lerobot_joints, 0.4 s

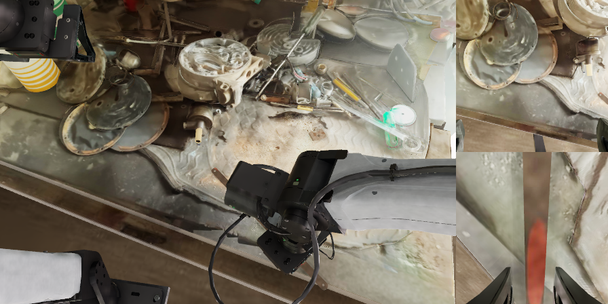R joints 71 117 81 -53 1 23, 124 26 15, 1 1 -100, 75 -66 0, 31. L joints 14 78 97 -84 6 11, 275 379 293, 43 0 -90, 3 -100 1, 98. Camera -36 69 576, 52 14 -84, 14 -99 -7
{"right_j1.pos": 71.1, "right_j2.pos": 117.3, "right_j3.pos": 81.1, "right_j4.pos": -53.3, "right_j5.pos": 0.6, "right_j6.pos": 22.8, "right_grip.pos": 32, "left_j1.pos": 13.6, "left_j2.pos": 78.1, "left_j3.pos": 97.2, "left_j4.pos": -84.3, "left_j5.pos": 5.9, "left_j6.pos": 10.7, "left_grip.pos": 100}

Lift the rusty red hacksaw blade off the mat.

{"right_j1.pos": 71.2, "right_j2.pos": 117.7, "right_j3.pos": 81.2, "right_j4.pos": -54.0, "right_j5.pos": 0.4, "right_j6.pos": 23.0, "right_grip.pos": 31, "left_j1.pos": 13.6, "left_j2.pos": 78.1, "left_j3.pos": 97.2, "left_j4.pos": -84.3, "left_j5.pos": 5.9, "left_j6.pos": 10.7, "left_grip.pos": 100}
